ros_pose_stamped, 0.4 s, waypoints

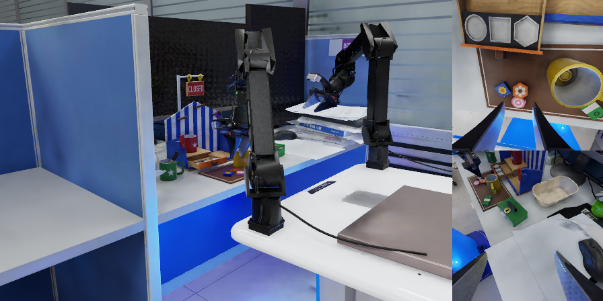R 285 -358 167, 43 66 -62, 84 -54 1, 87. L 304 47 64, 10 14 -98, -2 -99 -15, 37. Camera -442 910 365, 65 -71 -25, -74 -68 0
right_pose: {position: {x: 0.2850, y: -0.3581, z: 0.1674}, orientation: {x: -0.789, y: -0.431, z: -0.386, w: 0.205}}
right_gripper: {position: 0.0870}
left_pose: {position: {x: 0.3042, y: 0.0472, z: 0.0641}, orientation: {x: -0.996, y: 0.014, z: -0.049, w: 0.073}}
left_gripper: {position: 0.0370}

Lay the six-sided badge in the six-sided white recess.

right_pose: {position: {x: 0.2849, y: -0.3581, z: 0.1674}, orientation: {x: -0.789, y: -0.431, z: -0.386, w: 0.205}}
right_gripper: {position: 0.0876}
left_pose: {position: {x: 0.3003, y: 0.0483, z: 0.0638}, orientation: {x: -0.996, y: 0.016, z: -0.039, w: 0.076}}
left_gripper: {position: 0.0379}
